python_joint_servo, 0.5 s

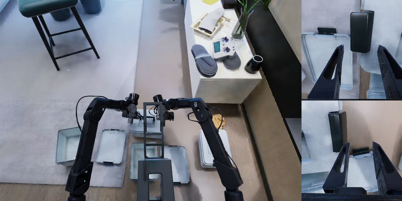R joints 56 106 -112 24 -69 20, 418 -100 197, 16 -24 -96, -13 -97 22, 32. L joints -43 100 -100 11 52 1, 445 145 189, 22 16 -96, -12 -98 -19, 42. Camera -119 7 1291, 53 0 -85, -3 -100 -2
right.servo_j([0.986, 1.845, -1.951, 0.415, -1.200, 0.344])
right.gripper.move(0.032)
left.servo_j([-0.758, 1.740, -1.751, 0.186, 0.905, 0.010])
left.gripper.move(0.042)

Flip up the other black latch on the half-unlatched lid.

right.servo_j([0.962, 1.923, -2.061, 0.426, -1.179, 0.301])
right.gripper.move(0.043)
